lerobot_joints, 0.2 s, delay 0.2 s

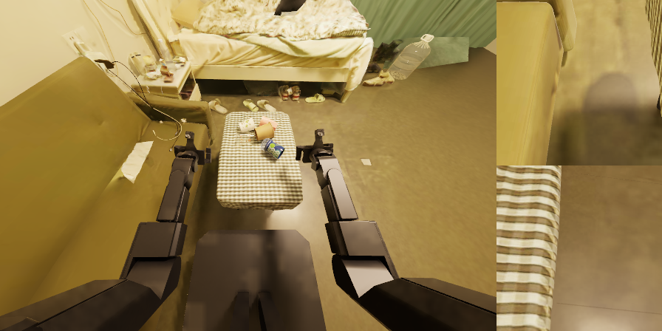R joints -6 8 1 -86 -1 0 34, 613 -256 110, 85 -6 -52, 1 -99 12, 99. L joints 6 -8 -1 86 0 0 -34, 608 260 101, 84 7 -53, 0 -99 -14, 99. Torso joints 160. Base. Camera 218 23 617, 51 0 -86, 0 -100 0
{"right_j1.pos": -6.2, "right_j2.pos": 7.8, "right_j3.pos": 0.8, "right_j4.pos": -86.1, "right_j5.pos": -1.1, "right_j6.pos": 0.3, "right_j7.pos": 34.0, "right_grip.pos": 99, "left_j1.pos": 5.8, "left_j2.pos": -7.9, "left_j3.pos": -1.0, "left_j4.pos": 85.5, "left_j5.pos": 0.1, "left_j6.pos": 0.3, "left_j7.pos": -33.9, "left_grip.pos": 99, "t1.pos": 160.0, "forward.pos": 0.0, "left.pos": 0.0, "turn_left.pos": 0.0}

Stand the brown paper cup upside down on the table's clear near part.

{"right_j1.pos": -6.2, "right_j2.pos": 7.8, "right_j3.pos": 0.8, "right_j4.pos": -86.1, "right_j5.pos": -1.1, "right_j6.pos": 0.3, "right_j7.pos": 34.0, "right_grip.pos": 99, "left_j1.pos": 5.8, "left_j2.pos": -7.9, "left_j3.pos": -1.0, "left_j4.pos": 85.5, "left_j5.pos": 0.1, "left_j6.pos": 0.3, "left_j7.pos": -33.9, "left_grip.pos": 99, "t1.pos": 160.0, "forward.pos": 20.4, "left.pos": 0.0, "turn_left.pos": 0.0}
